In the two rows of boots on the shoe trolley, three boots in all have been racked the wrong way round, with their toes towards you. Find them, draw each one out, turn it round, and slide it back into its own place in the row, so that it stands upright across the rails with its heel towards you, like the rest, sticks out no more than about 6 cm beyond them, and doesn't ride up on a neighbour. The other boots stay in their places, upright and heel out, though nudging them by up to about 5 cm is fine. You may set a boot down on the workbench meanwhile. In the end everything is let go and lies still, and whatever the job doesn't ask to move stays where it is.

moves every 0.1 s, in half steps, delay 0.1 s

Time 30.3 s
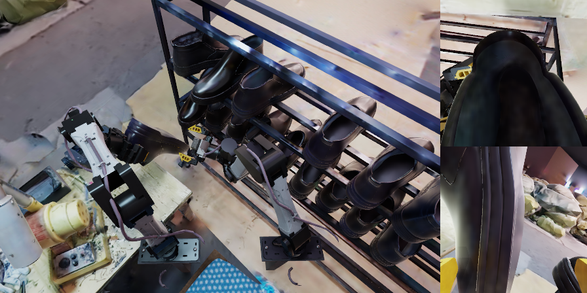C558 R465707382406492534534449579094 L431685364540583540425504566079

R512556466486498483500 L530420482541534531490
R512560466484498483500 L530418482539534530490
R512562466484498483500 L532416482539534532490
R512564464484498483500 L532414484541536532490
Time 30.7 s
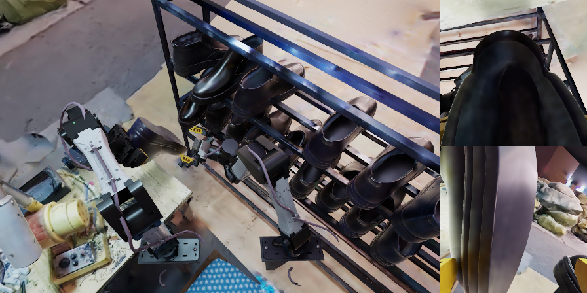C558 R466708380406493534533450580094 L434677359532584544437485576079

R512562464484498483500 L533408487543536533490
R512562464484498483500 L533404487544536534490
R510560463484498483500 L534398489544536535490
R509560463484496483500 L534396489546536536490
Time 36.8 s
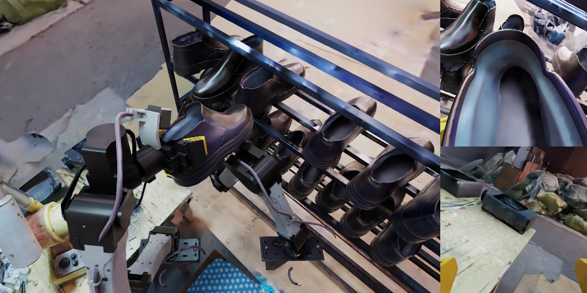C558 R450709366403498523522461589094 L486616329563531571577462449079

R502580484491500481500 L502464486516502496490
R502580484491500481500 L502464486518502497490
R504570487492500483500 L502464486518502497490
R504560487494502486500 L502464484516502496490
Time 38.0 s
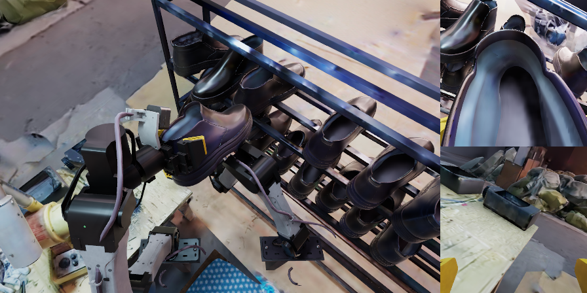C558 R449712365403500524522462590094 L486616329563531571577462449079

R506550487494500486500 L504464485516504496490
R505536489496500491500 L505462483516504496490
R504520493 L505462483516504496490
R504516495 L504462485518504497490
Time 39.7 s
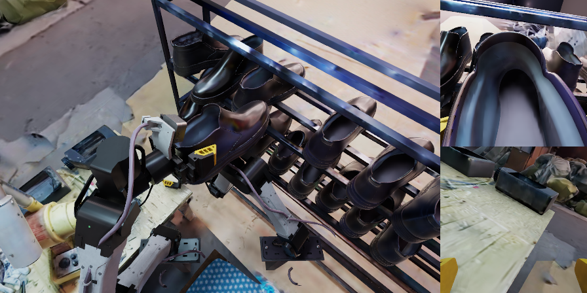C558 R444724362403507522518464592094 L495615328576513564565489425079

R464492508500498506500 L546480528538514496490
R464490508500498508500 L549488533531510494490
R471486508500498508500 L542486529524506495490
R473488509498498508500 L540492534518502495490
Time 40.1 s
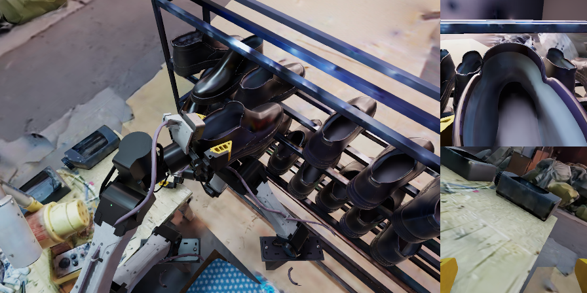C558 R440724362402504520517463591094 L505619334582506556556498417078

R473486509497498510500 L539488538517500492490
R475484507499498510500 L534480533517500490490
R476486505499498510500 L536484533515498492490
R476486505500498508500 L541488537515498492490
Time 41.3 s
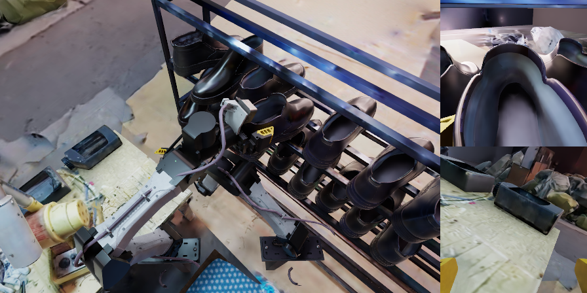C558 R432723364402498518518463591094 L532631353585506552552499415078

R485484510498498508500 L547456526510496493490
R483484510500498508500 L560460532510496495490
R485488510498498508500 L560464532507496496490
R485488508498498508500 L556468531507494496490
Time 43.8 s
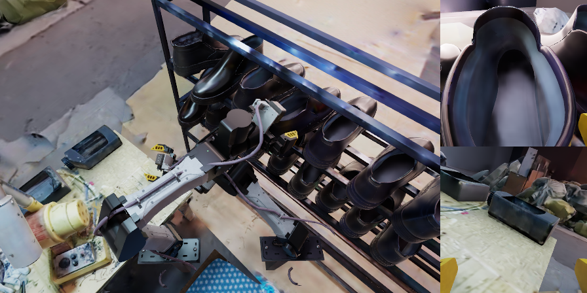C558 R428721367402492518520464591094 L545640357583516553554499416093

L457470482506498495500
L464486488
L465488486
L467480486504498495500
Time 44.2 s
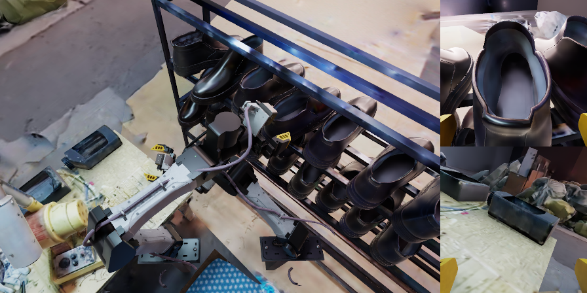C558 R428720367402492518520464591094 L540639354583516554555499416093

L469478485506500495500
L473480486506500495500
L474484488
L474484488
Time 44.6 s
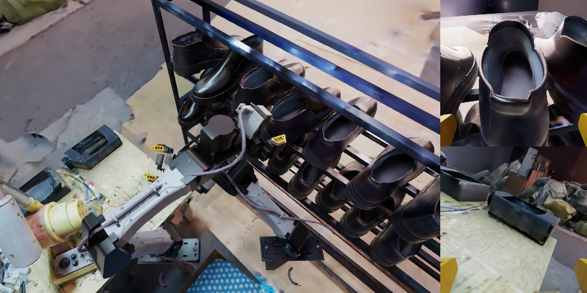C558 R428720366402492518520464591094 L537638352583515554555500416093

L476482489
L481482493
L485482494
L487484496
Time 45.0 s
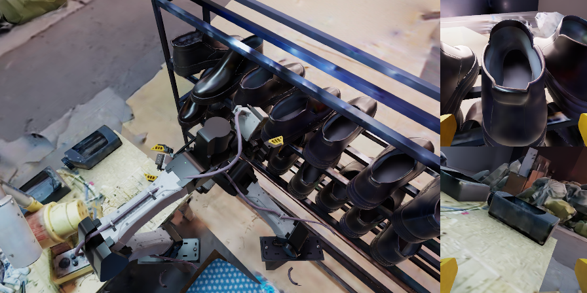C558 R428720366402492518520464591094 L535638351583515554555500416093

L488484497
L488482497
L488482497
L488482497
L488482497
L488482497
L490484497
L490486497
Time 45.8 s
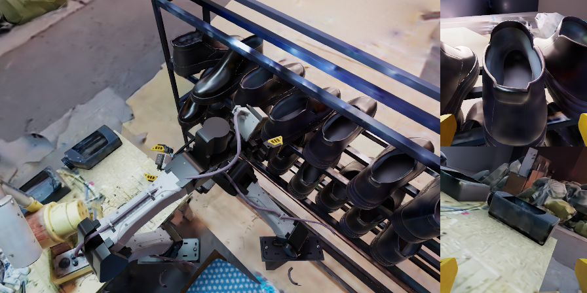C558 R428720366402492518520464591094 L535638351583515554555500416093

L492488498
L492488498
L492488498
L492488498
L492488498
L492488498
L492488498
L494490498
L496494499
hold
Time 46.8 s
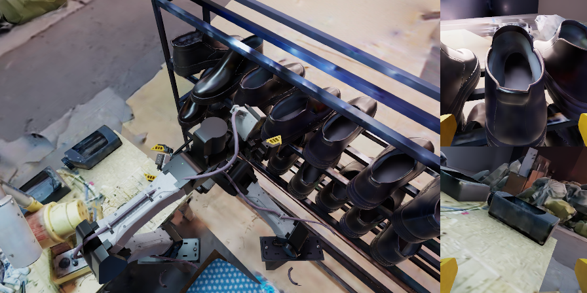C558 R428720366402492518520464591094 L534637351583513554555500416093

hold
hold
R509496498499500498500 L487492511497496495500
R518494495 L474486519497490489500
R532486489495500494500 L454480530493484479500
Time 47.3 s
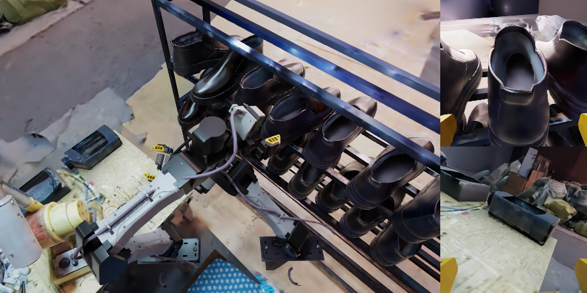C558 R428721366402492518519465591094 L532636353582512556557500418094

R545478482494500492500 L444474536491482473500
R553454482497500495500 L435474544488478469500
R560442486499502496500 L435478546485478466500
R552446494 L451486534485484471500
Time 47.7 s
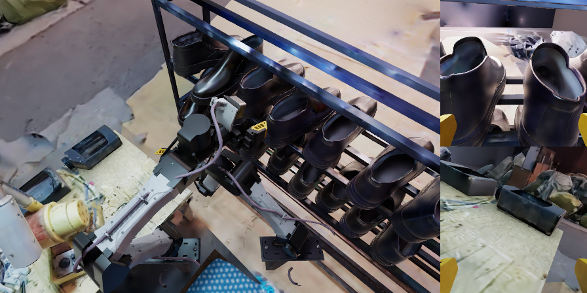C558 R435721362401498517517468593094 L521631360574503567567490426094

R554446493499504496500 L450492536485484471500
R560450488498504493500 L447494541487482467500
R553454488 L455496535487484471500
R556446487501502498500 L452502536485484471500
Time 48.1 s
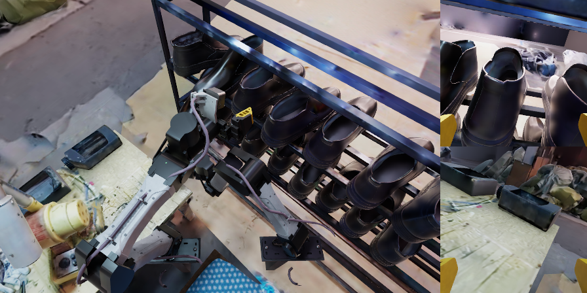C558 R442715360402501518517469594094 L512630367567496575572477434094

R563450483499502496500 L442502542489482468500
R557456483 L450502538489484472500
R559448484501504498500 L450510538488484469500
R567452478497504495500 L446514543489482468500
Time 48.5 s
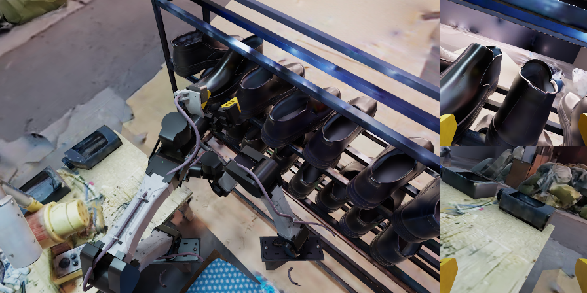C558 R449710357402503519517471594094 L502629373558490581574466443094

R560460480497504495500 L454516539487484471500
R562452480 L452526544486482469500
R567456476499504498500 L444530550487480467500
R559468477 L449532548485480471500
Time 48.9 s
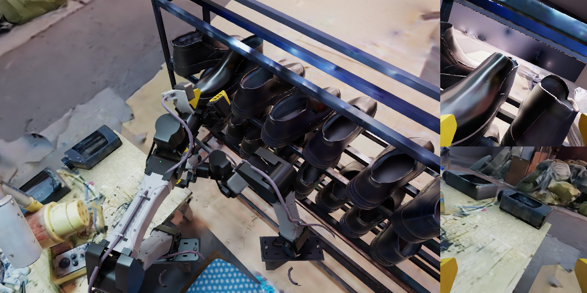C558 R458704354402507521518473595094 L494630379548484586574454450094

R561460476498502499500 L446540549484480468500
R567464471497502497500 L442540550487478465500
R560470473 L450536544488480469500
R560462473499504502500 L449546546487478467500
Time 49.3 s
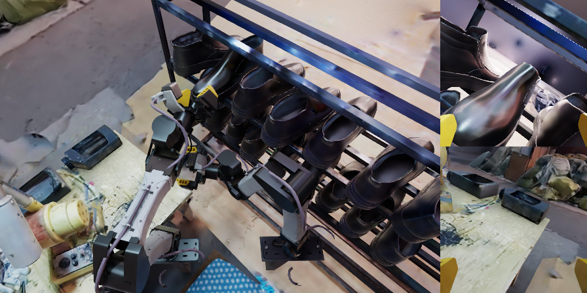C558 R466698351403507522519473595094 L485635386537483591571442460094

R565470469496504499500 L443546546490476464500
R558480473494504498500 L449544539488478469500
R558472473 L449554541487476467500
R561478468496504501500 L444554542490474464500
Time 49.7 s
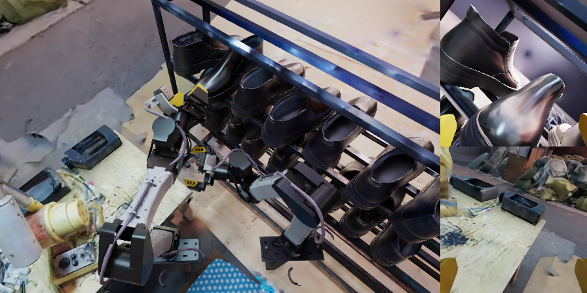C558 R473693347403507523520474594094 L478640391526481595566432468094

R554486472494504500500 L452550538490478468500
R554480470495504503500 L452564538489476468500
R559486469493504502500 L452564536492474464500
R551490473495504503500 L458556532492476471500
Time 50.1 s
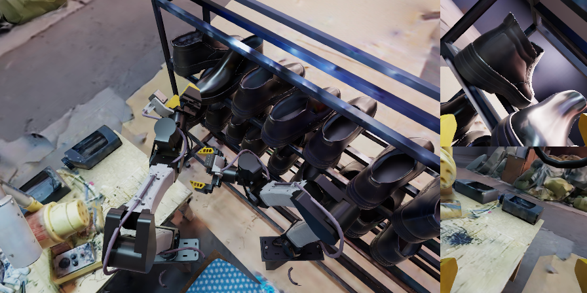C558 R481690343403507525523476594094 L471647396513480597558422477094

R548488472494504505500 L460570532490474468500
R552494471493504502500 L460572530493472465500
R547496474493504502500 L468570526492476469500
R545490475494504505500 L477582522490476468500
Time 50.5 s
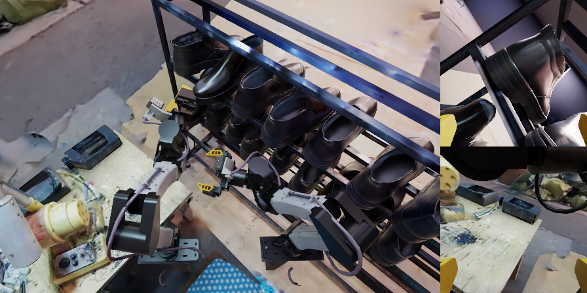C558 R487685340404504527525477594094 L465658401498483599549414486094

R543496473493504504500 L484582520493476467500
R543500475493504504500 L491582518492478469500
R540496478494504505500 L496592515490478468500
R537500479491504504500 L501590511495476467500
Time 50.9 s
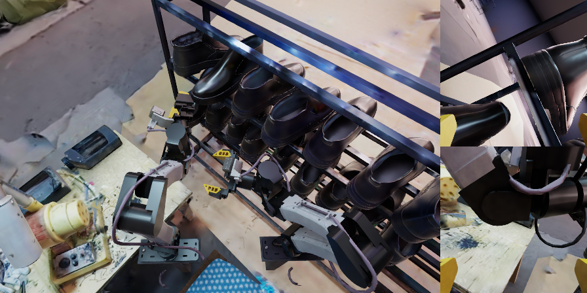C558 R492681337404501528528479594094 L463668404486486598538408492094

R535500479493504504500 L504594509494476469500
R533498480492504506500 L505602504492474471500
R532502482490504505500 L507602498494474469500
R532504482490506505500 L510602495496474470500
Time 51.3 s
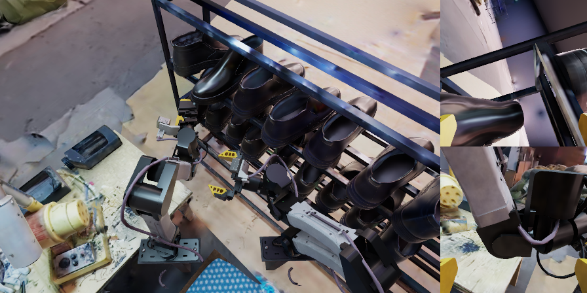C558 R496678334405498530530482594094 L465681405475491596525403497094

R530504484490506505500 L513604491496474470500
R527506487491504504500 L512596489498474472500
R523508492491506504500 L512580489501476475500
R521512493491504502500 L509564490502478480500
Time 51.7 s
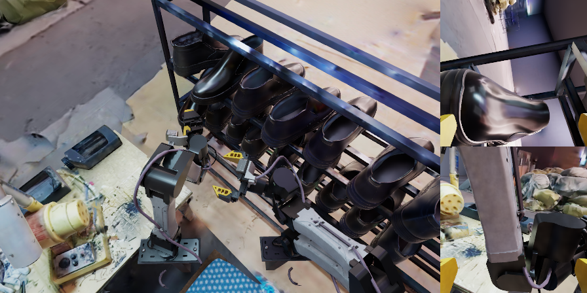C558 R499674332405495532532484593094 L467697404465497594514401502094

R517514492493504502500 L508550494503482482500
R516518496494504500500 L509536496504484485500
R514520496492504500500 L509528498506488487500
R513522498492504498500 L511524499505490489500
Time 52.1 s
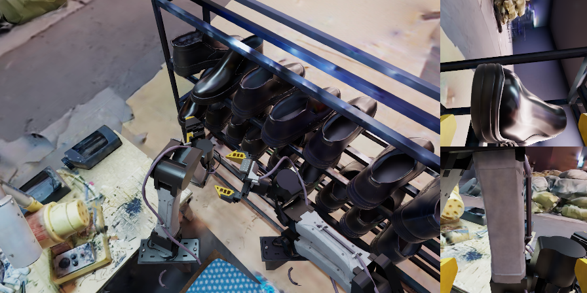C558 R500673332406493532533485593094 L468703402459499591509400503094

R511520497494504498500 L511522499505490491500
R511520497494504498500 L513522499505492491500
R511518499494504500500 L513522499505492491500
R511518499496504501500 L513524499505494491500
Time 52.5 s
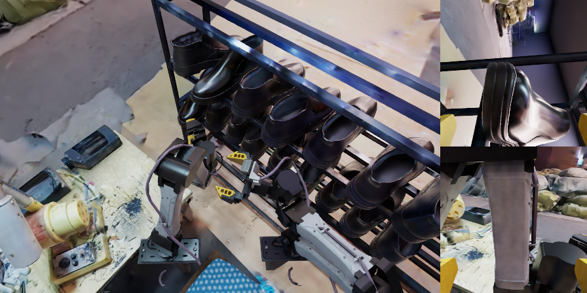C558 R501673331406494533533487593094 L468706402456499590505400502094

R510520501496504501500 L513518499504494493500
R510520501 L510514501504496495500
R510522501494504498500 L510508503504496495500
R510522501494504498500 L510508503
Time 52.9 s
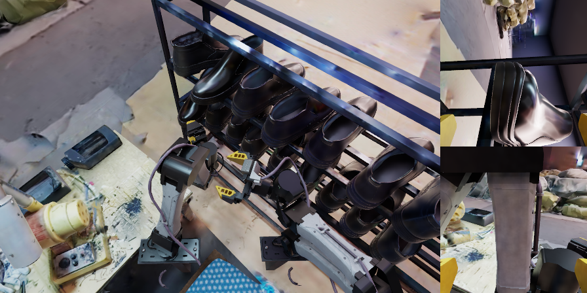C558 R501672331406493533534487593094 L468707401454499589504400501094

R508522500 L512508503
R508522500 L512508503
R508522500 L512508503
R508522500 L512508503
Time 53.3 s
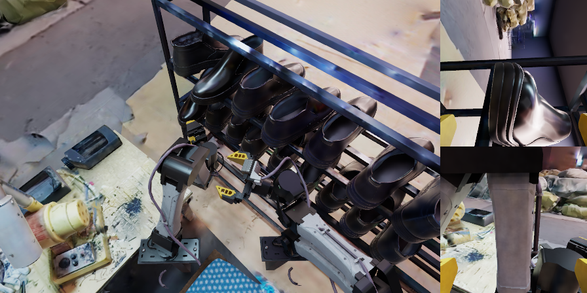C558 R501672331406493533534488593094 L468707401454499589503400501094

R508522500 L512510503
R508522500 L512510503
R506520500 L512510503
R506518502 L512510503
R506518502 L512510503
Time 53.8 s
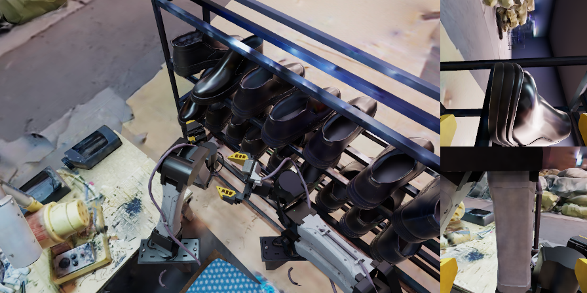C558 R502673331406493533534488593094 L468707402454499589503400501094

R504518501 L508508500
R504518501 L502504501
R504518501
R504518499
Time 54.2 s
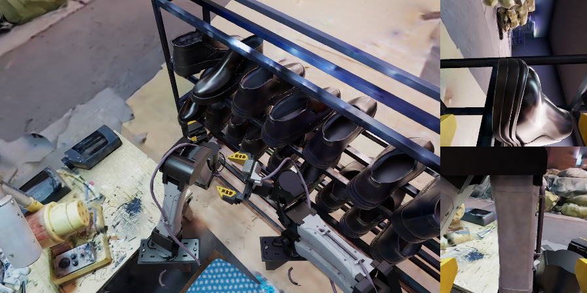C558 R502673331406493533534488593094 L469708402453499589502400500094

R504516499
R504518499
R504518501
R504518499
R504518499
R504518499
R504518501
R504518501
R504516499
R504516499 L490500526498502501500
R504516499 L480498555
R504518501 L472500575
R504516499 L466502584497504503500
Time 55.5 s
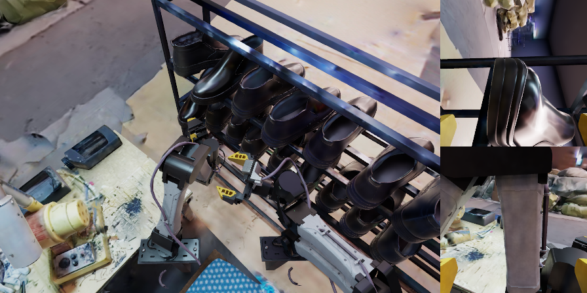C558 R502673331406493533534488593094 L467708408452499588502400500094

R504516499 L478506560497506503500
R504516499 L487504546497508503500
R504516501 L490506541494508505500
R504516501 L491506531494508505460
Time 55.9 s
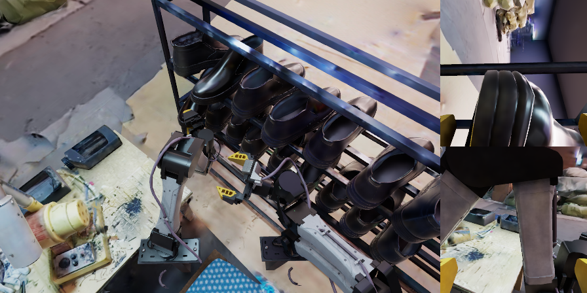C558 R502673331406493533534488593094 L464708417453499588501400499094

R504516499 L493506519494506505460
R504514499 L497506510494504505460
R504516499 L500506508494504505460
R504516501 L500506508494504505460
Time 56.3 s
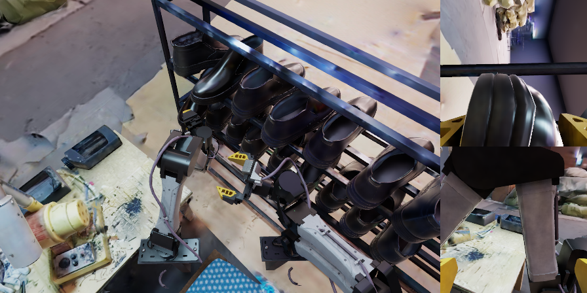C558 R502673331406493533534488593094 L463708419453499588501400499062

R504516501 L500506508494504505460
R504516499 L503476511502504499490
R504514499 L505446512512504493490
R504514499 L507418512520502489490
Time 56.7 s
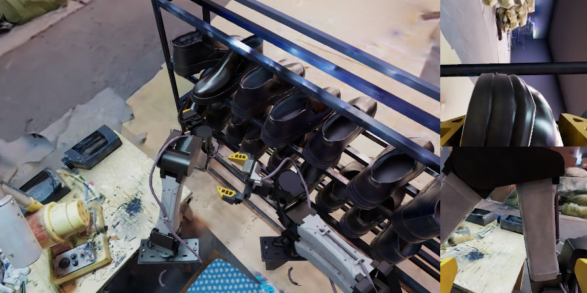C558 R502673331406493533534488593094 L463707420453499588501400500062

R504516499499500498500 L507412510522502488490
R501518502496502499500 L485406500525506486490
R501518504 L463400490529508487490
R498518508494504500500 L441402475531514488490
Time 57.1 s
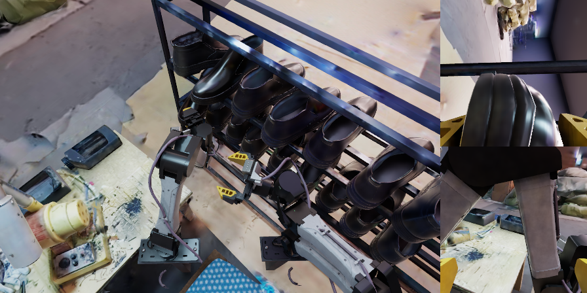C558 R502672331406492534534488593094 L462706420455501589502400502062

R493524510489502501500 L428406463532516489490
R492526512487504501500 L427408458531522488490
R492528514485506502500 L439408460528530489490
R492526512485506502500 L448408464527536491490
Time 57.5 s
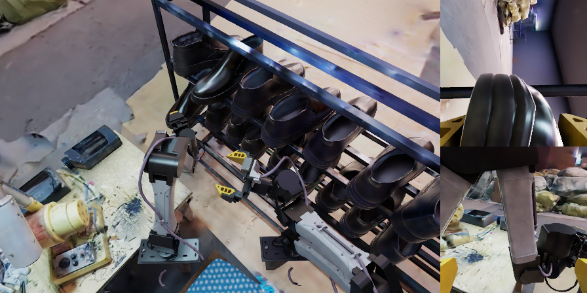C558 R500673332406492534534491593094 L448706413461501592501400502062

R494526515485506502500 L452412472527540491490
R494526515485508502500 L451412475525542493490
R492526514487508502500 L452412478524544495490
R492526514487508502500 L452412478523546498490
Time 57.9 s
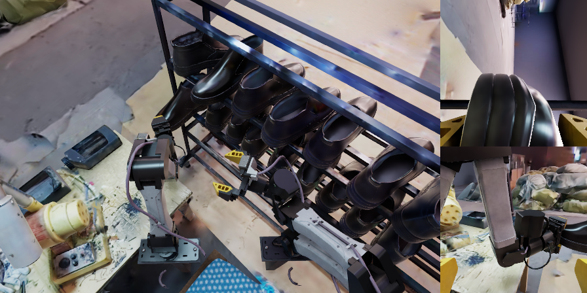C558 R499674334407492535535496593094 L437705409473503596500400503062

R494526515485508500500 L459414478521546500490
R496528515485508500500 L463416475516548501490
R494522513487506502500 L466414474516550502490
R492522514487506502500 L468410474513552504490
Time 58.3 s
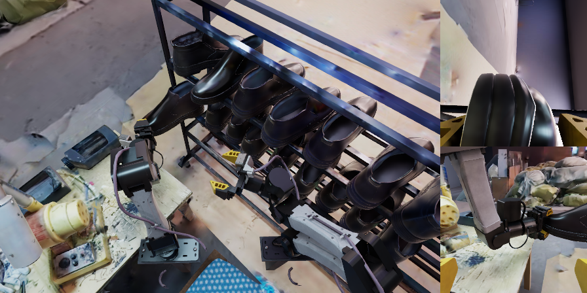C558 R496677337407494537537502593094 L422705404490507599498400507062

R492524514487506502500 L465408476512552508490
R491524516487506502500 L474404476509556511490
R493526519487508502500 L482402474509558513490
R493528519485508502500 L504400478510558515490
